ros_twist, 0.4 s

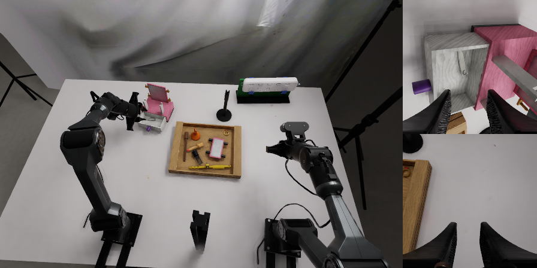R 269 -281 214, 58 5 -81, 6 -100 -2, 22. L 462 284 95, 39 -36 -85, 89 -9 45, 34. Camera -119 -6 930, 51 2 -86, 5 -100 0

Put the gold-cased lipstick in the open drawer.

right_twist: {linear: {x: 0.000, y: 0.000, z: 0.000}, angular: {x: 0.00, y: 0.00, z: 0.00}}
right_gripper: {position: 0.023}
left_twist: {linear: {x: -0.058, y: -0.106, z: -0.003}, angular: {x: -0.18, y: 0.19, z: 0.19}}
left_gripper: {position: 0.035}
